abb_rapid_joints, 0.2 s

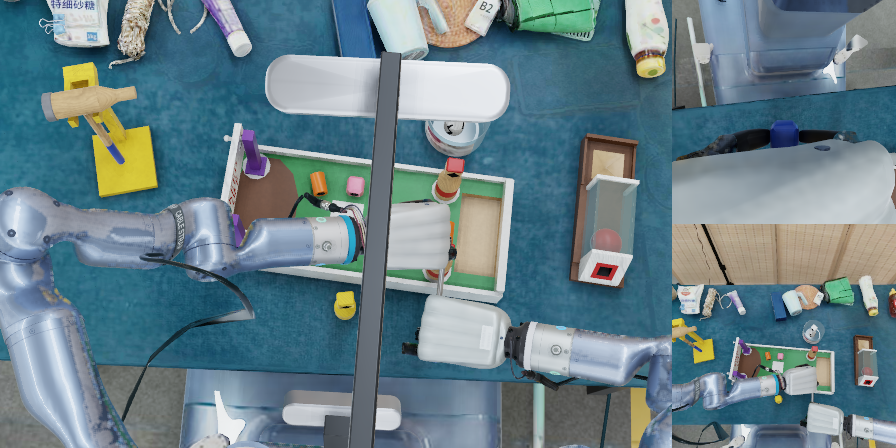R joints 48 -60 -14 -107 -126 61 -15, 190 -114 134, -16 20 -97, 7 98 19, 25, tips -6 96 115, -22 115 143, -25 79 89, -39 79 74, -58 82 68. L joints -68 -78 -25 -100 95 18 33, 325 -84 167, 7 -13 -99, 1 -99 13, 38, tips 4 93 125, 24 124 145, 24 77 86, 39 75 74, 56 75 66. Camera 32 7 1244, 28 2 -96, 6 -100 0
T_ROB_R: MoveAbsJ [48.2,-59.9,-14.2,-107.5,-126.4,60.8,-15.1], vmax, fine, tool0;
T_ROB_R: g_MoveTo 25.3;
T_ROB_R: Set_thumb [-6.0,96.3,114.7];
T_ROB_R: Set_index [-22.5,115.3,143.3];
T_ROB_R: Set_middle [-24.7,79.1,88.6];
T_ROB_R: Set_ring [-39.0,79.1,73.7];
T_ROB_R: Set_little [-57.5,82.1,67.9];
T_ROB_L: MoveAbsJ [-68.5,-78.3,-24.5,-100.3,94.6,18.4,33.5], vmax, fine, tool0;
T_ROB_L: g_MoveTo 38.3;
T_ROB_L: Set_thumb [4.1,92.5,124.7];
T_ROB_L: Set_index [23.8,124.1,145.1];
T_ROB_L: Set_middle [24.1,77.3,86.3];
T_ROB_L: Set_ring [39.5,74.9,74.3];
T_ROB_L: Set_little [56.3,75.4,65.9];

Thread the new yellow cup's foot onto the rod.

T_ROB_R: g_MoveTo 0.0;
T_ROB_R: Set_thumb [-6.1,96.2,115.0];
T_ROB_R: Set_index [-22.4,115.0,143.2];
T_ROB_L: MoveAbsJ [-60.4,-75.5,-23.2,-109.1,78.9,16.1,48.1], vmax, fine, tool0;
T_ROB_L: g_MoveTo 45.9;
T_ROB_L: Set_thumb [3.9,93.3,123.8];
T_ROB_L: Set_index [23.8,123.9,145.1];
